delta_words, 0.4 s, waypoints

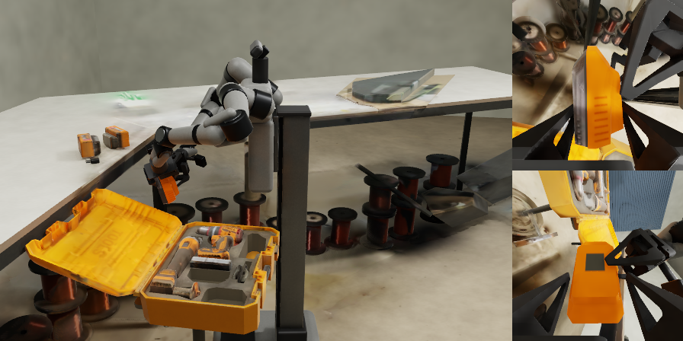R -311 738 1958, -16 35 -92, -17 -93 -32, 89. L -334 733 1909, 3 78 62, 92 -27 29, 66. Base. Camera 1728, 0 34 94, 100 0 0

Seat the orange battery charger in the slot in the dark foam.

R right 3 up 10 away 33 tipaway 0 open 1 L right 11 up 15 near 21 tipaway 0 close 41 B500500499
